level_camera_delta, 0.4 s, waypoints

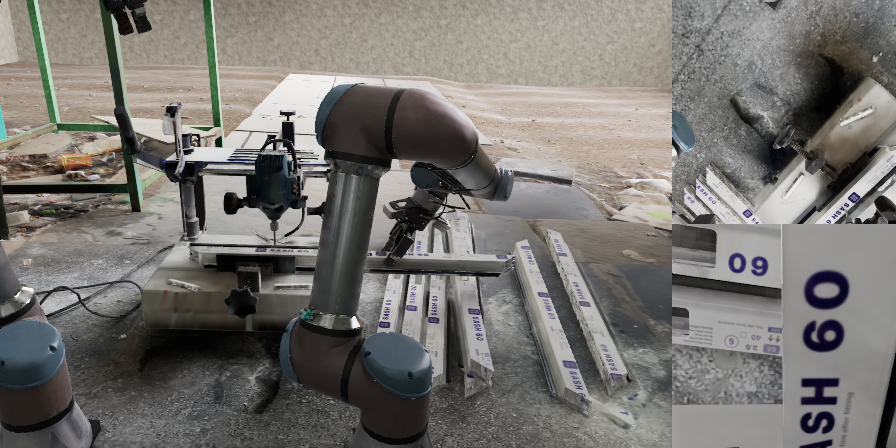R 142 624 1326, -50 87 1, -3 0 -100, 72. L -351 58 1037, 25 96 9, -60 8 79, 87. Camera 772, 1 37 93, 100 -1 0

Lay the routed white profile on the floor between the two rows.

R403499495500500500501 L500500500500500500501
